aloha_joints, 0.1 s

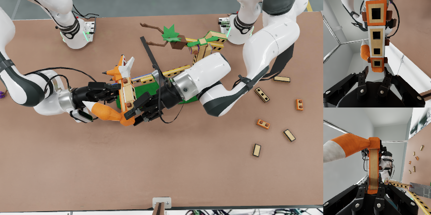R joints -36 35 58 -110 89 107 -50, 566 -124 426, -5 96 27, 6 28 -96, 31. L joints 5 63 -67 -76 60 182 100, 687 -75 453, 47 -86 -19, 9 26 -96, 55. Camera 867 30 1046, -34 -1 -94, 2 100 -2
[0.080, 1.099, -1.176, -1.325, 1.042, 3.179, 1.739, 0.62, -0.629, 0.614, 1.005, -1.920, 1.552, 1.869, -0.871, 0.35]

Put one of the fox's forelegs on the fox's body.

[0.176, 1.004, -1.168, -1.472, 1.044, 3.198, 1.679, 0.61, -0.629, 0.612, 1.005, -1.920, 1.552, 1.874, -0.869, 0.00]
